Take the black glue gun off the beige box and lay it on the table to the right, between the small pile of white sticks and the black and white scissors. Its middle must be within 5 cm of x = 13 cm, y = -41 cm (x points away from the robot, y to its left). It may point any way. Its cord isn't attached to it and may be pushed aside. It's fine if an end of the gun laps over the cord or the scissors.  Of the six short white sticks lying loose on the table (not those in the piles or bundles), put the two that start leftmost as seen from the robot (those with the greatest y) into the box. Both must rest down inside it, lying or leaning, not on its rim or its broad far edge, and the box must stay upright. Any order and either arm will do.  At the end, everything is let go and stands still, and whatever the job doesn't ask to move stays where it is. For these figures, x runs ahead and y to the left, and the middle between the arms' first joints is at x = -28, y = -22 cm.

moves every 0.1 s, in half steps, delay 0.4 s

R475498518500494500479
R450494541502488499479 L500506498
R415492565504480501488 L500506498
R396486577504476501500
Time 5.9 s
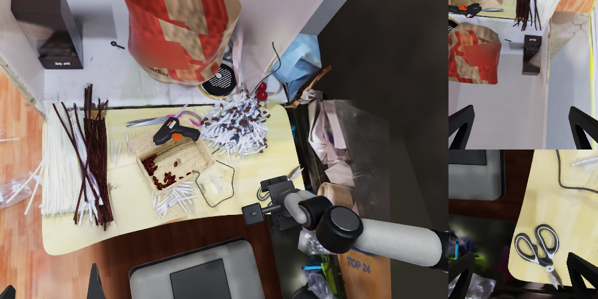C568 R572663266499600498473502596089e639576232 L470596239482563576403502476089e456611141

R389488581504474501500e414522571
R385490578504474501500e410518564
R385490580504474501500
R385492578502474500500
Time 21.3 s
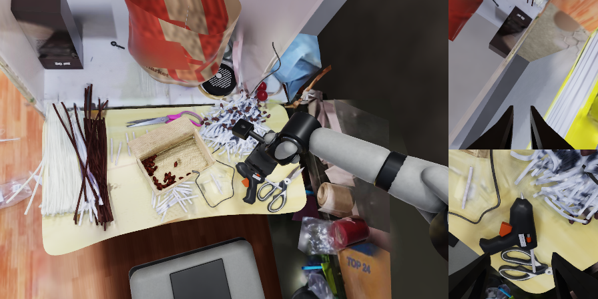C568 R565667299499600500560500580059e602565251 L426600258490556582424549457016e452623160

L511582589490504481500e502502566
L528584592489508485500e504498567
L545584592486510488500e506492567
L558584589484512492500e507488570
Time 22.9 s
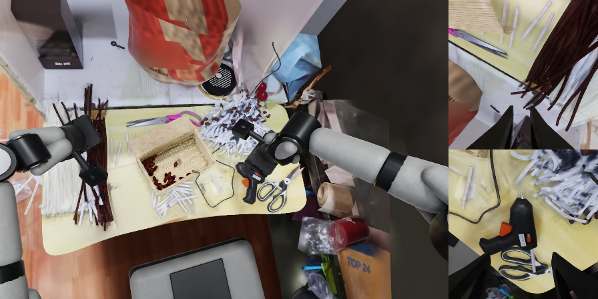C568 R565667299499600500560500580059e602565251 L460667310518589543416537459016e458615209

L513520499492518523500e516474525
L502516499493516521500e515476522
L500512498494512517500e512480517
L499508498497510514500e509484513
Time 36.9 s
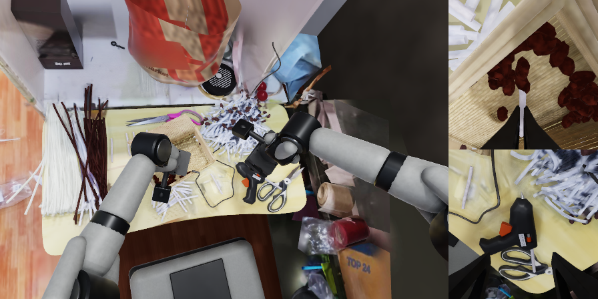C568 R565667299499600500560500580059e602565251 L507693301503599516401500516003e476612226

L532514512500498500497
L511522505
L502526500
L503518497500500500514
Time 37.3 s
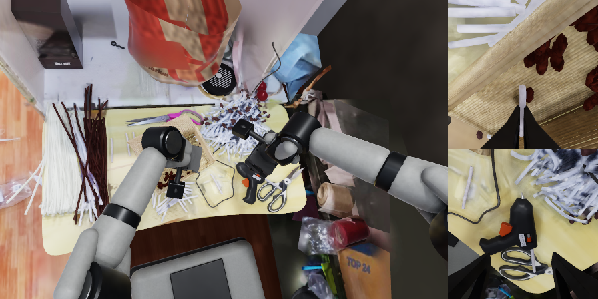C568 R565667299499600500560500580059e602565251 L515690303501599515401500511003e480612229

L500506498500500500513
L500498500500500500511
hold
hold
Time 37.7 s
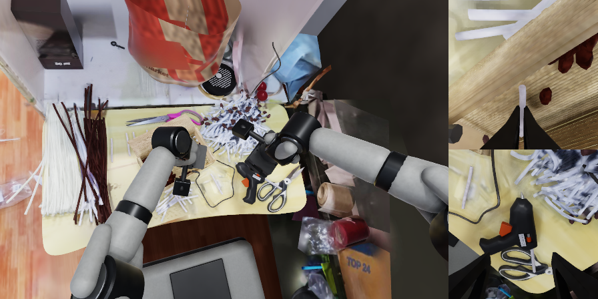C568 R565667299499600500560500580059e602565251 L517694305500599515401499510004e484613230

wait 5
L500470500
L500442500
L491416502
L481406503
L439432503505494505500
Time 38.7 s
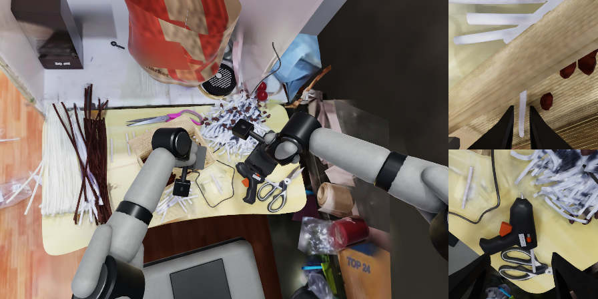C568 R565667299499600500560500580059e602565251 L517694305501599515400499510015e484612230

L402462502506488510500
L370494498505482512500
L362510498506480510500
L368508502506482508500
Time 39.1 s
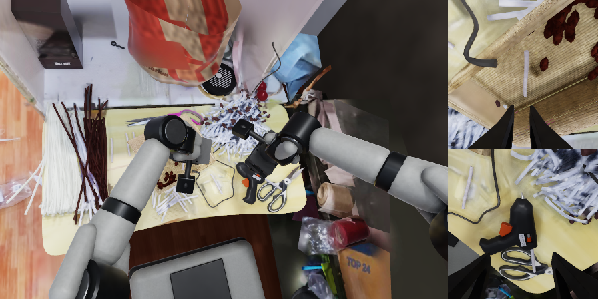C568 R565667299499600500560500580059e602565251 L517678306503599517400501509015e478607229

L370508500506482508500
L381510499506484508500
L387512496506484508500
L417510495503488505500
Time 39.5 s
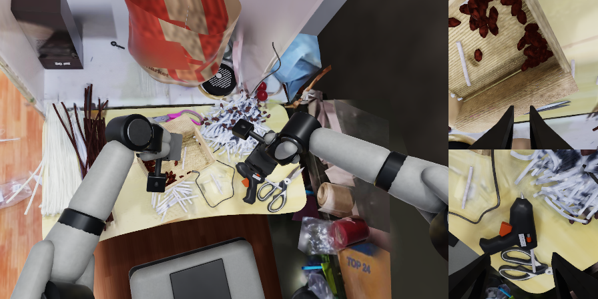C568 R565667299499600500560500580059e602565251 L494675306494598521400494500015e469603224

L439508497501492502500
L469504498
L490504498
L497504497
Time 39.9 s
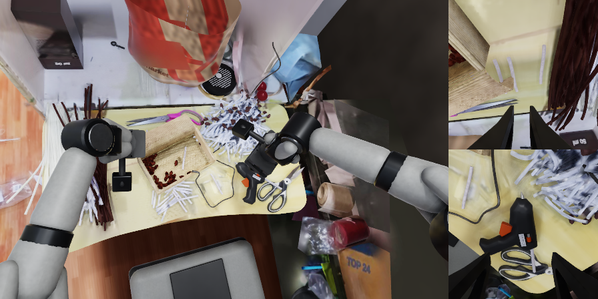C568 R565667299499600500560500580059e602565251 L473675306487596525401490489015e463603219

L497504497
L497504497
L497504497
L497504497
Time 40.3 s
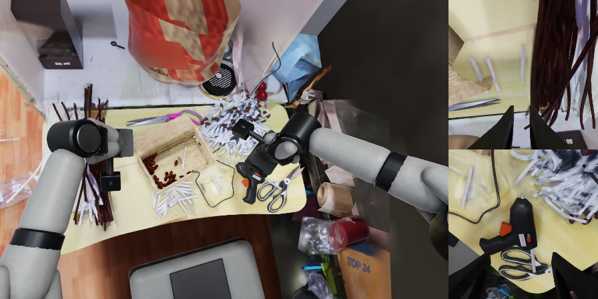C568 R565667299499600500560500580059e602565251 L467676306486596525401489487015e462602218

L497504497
L497504497
L497504497
L497502497
L497502497
L496502499
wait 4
L499522498
L499542498
L500562494
L505566495
L507552498
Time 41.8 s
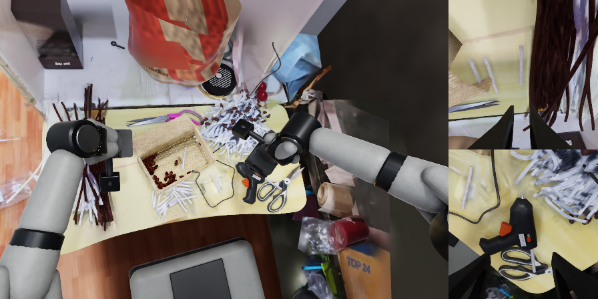C568 R565667299499600500560500580059e602565251 L467676306486596525402489487015e462603218

L508538500
L507516504
L507504504
L505498503
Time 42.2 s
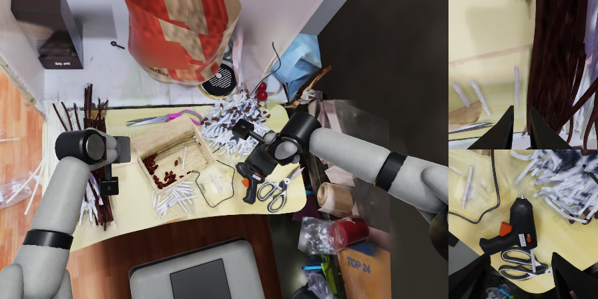C568 R565667299499600500560500580059e602565251 L465687305485596524402488486015e464607219

L503498503
L503498503
L505498503
L503498503
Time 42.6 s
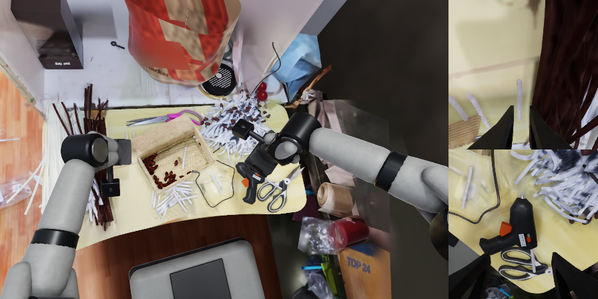C568 R565667299499600500560500580059e602565251 L465691305486596524402489486015e465609219

L503498503
L503498503
L503500503
L503498503
L503498503
L503498503
L505504503
L509508506
L509516504
L508522502
L504522501
L504518499
L506514501
L506512501
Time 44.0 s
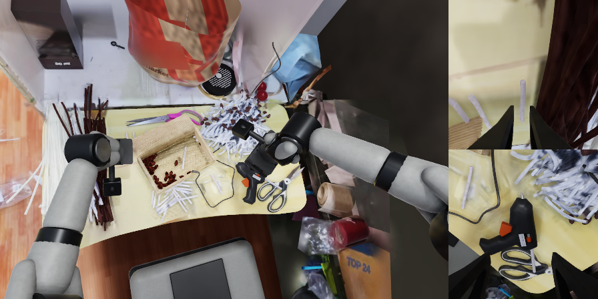C568 R565667299499600500560500580059e602565251 L466692306485596525402489486015e466610220

L504510501500500500485
L504506501500500500485
L500506498
L499506498
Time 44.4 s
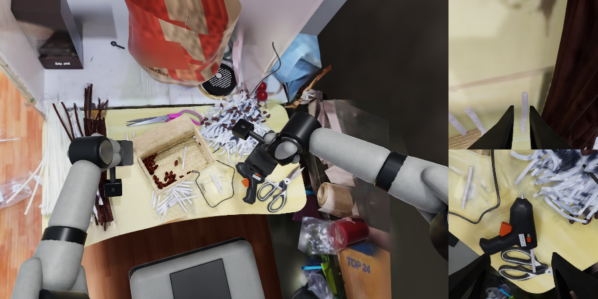C568 R565667299499600500560500580059e602565251 L466695306485596525402489486015e468611221

L499506498
L499506498
L499506498
L499506498
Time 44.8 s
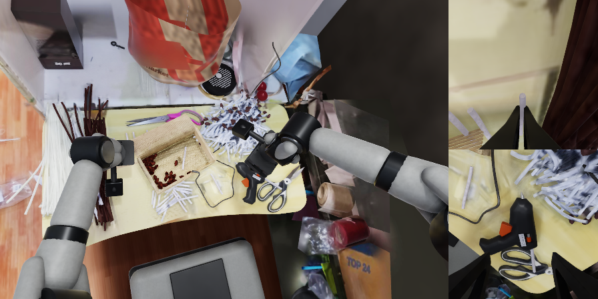C568 R565667299499600500560500580059e602565251 L467696306486596525402489487004e468611221

L499504498
L499506498
L499506498
L499504498
L499504498
L499504498
L500504498
L500504498
L500504498
L500504498
L500504498
L500472498
L502440499
L500408502
L491394504
L520406501500508500497
L553424493497518497497
L597460483493530494497
L628486476489538493497
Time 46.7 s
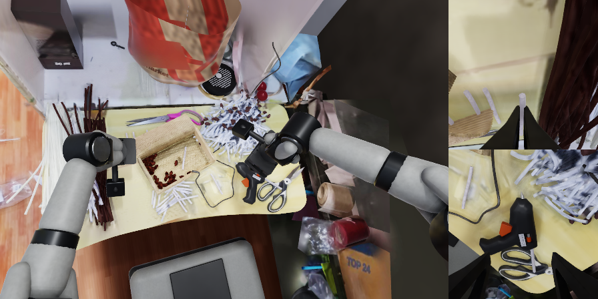C568 R565667299499600500560500580059e602565251 L468686305487596524402490486004e465608219

L634502476490538491497
L635502480492536492497
L592510488494530492497e532500527
L558524492493528494497e531502522
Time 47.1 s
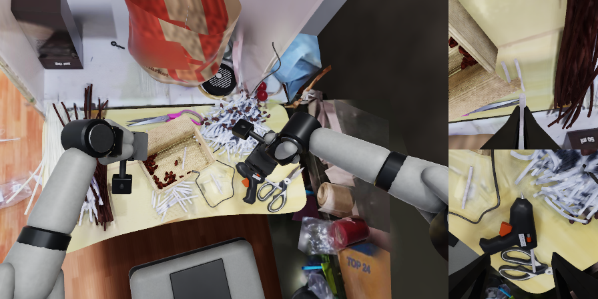C568 R565667299499600500560500580059e602565251 L480674304492597523400492499004e463602219

L516516496496516499497
hold
L502494500
L504494501
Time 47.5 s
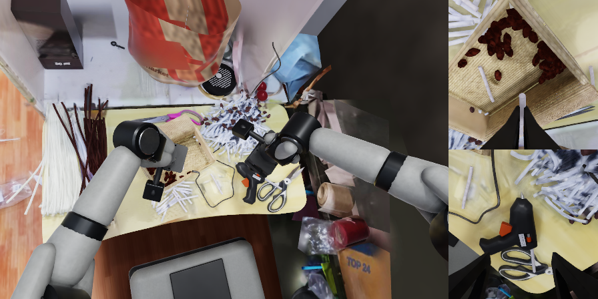C568 R565667299499600500560500580059e602565251 L503678299503598517403499523004e469604223

L502494499
L502494500
L500494500
L500494500
L500494500
L500494500
L502494500
L500496500
L502496500
L502496500
L500518500
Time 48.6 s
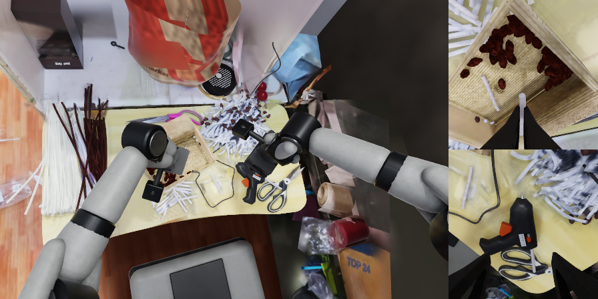C568 R565667299499600500560500580059e602565251 L503680299503599516404499526004e470605225

L500538500
L504552499
L507560496e519514507
L507552498e516506508
L506540500
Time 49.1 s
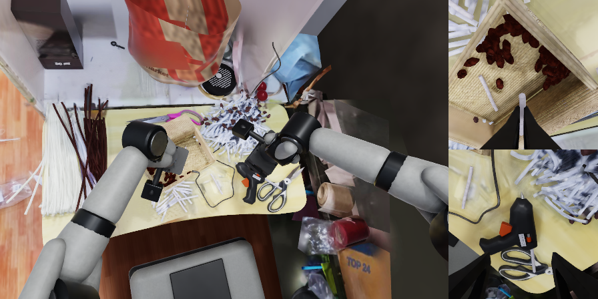C568 R565667299499600500560500580059e602565251 L503680300503599517404498527004e471605225

L504516507500500498514
L505502505500500500513
L503498503500500500511
L504496501
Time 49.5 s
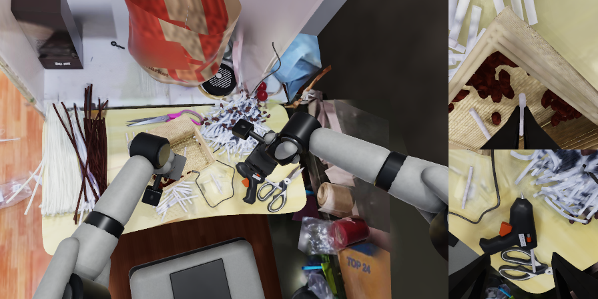C568 R565667299499600500560500580059e602565251 L503693298503599515404499527003e474609225

L501496502
L501496502
L501496502
hold
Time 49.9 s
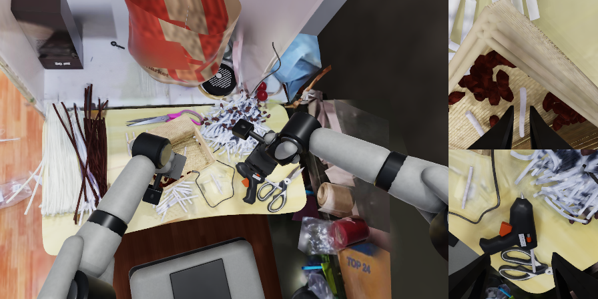C568 R565667299499600500560500580059e602565251 L503694299503599515404499527015e475609226

hold
hold
L501498502
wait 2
L502472500
L502444500
L499408504502500500540
L488390507503500503540
L486392505501500502540
L489400503501500502540e484418500
L489428501501500502530e490428499
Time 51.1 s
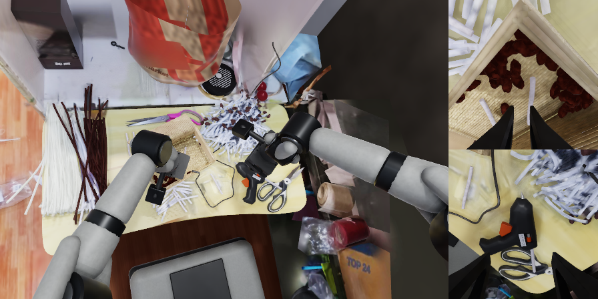C568 R565667299499600500560500580059e602565251 L506687298505599515404501527022e473607226

L489446503501500504514
L493474502
L492494498
L493504494
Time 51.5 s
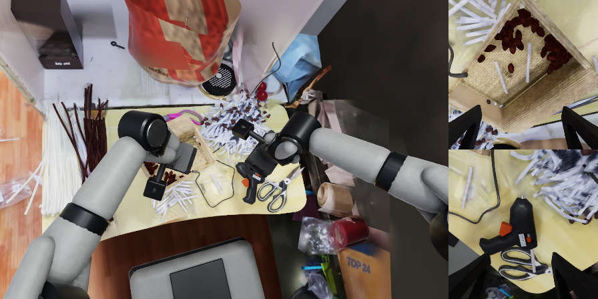C568 R565667299499600500560500580059e602565251 L505667299505599515404500528081e469595225

L493504496
L493504496
L495502497
L495502497
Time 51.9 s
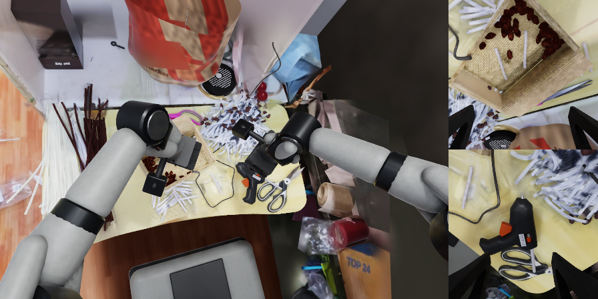C568 R565667299499600500560500580059e602565251 L505661300504598517404499528089e469589226

L495504497
L495504497
L495502497
L495502497
L495504497
L495504497
L495502497
L495502497
L495502497
L495504497
L495504497
L497502497
L497502497
L497502497
L497502497
L497502497
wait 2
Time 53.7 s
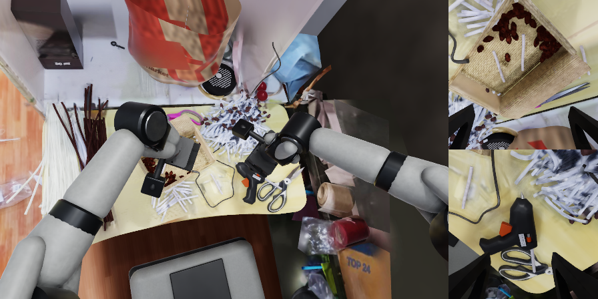C568 R565667299499600500560500580059e602565251 L504662300504599516404499527089e469589225

done
